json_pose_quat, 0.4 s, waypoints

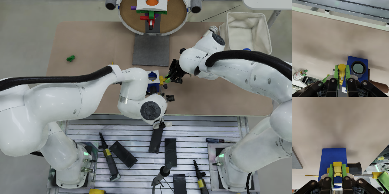R 352 -70 91, -6 50 -86, -99 -11 1, 15. L 242 -35 94, 52 -16 -84, -10 96 -25, 13. Camera -245 18 1165, 42 2 -91, 2 -100 -1
{"right": {"position": [0.352, -0.070, 0.091], "rotation": [0.172, -0.720, 0.643, 0.197], "gripper": 0.015}, "left": {"position": [0.242, -0.035, 0.094], "rotation": [0.261, -0.084, 0.956, -0.106], "gripper": 0.013}}

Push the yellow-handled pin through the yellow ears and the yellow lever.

{"right": {"gripper": 0.000}, "left": {"position": [0.250, -0.044, 0.087], "rotation": [0.262, -0.084, 0.955, -0.109], "gripper": 0.000}}
